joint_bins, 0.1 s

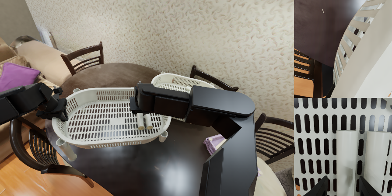R joints -101 30 101 -100 -113 -68 65, 485 -148 266, 16 -1 -99, 0 -100 1, 37. L joints 90 -42 -90 93 116 48 -70, 488 183 239, -1 -29 -96, 0 -96 29, 11. Camera 103 -52 776, 67 -20 -71, -15 -98 14

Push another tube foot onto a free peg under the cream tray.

131 127 128 129 128 128 126 96 128 128 128 128 128 128 128 0
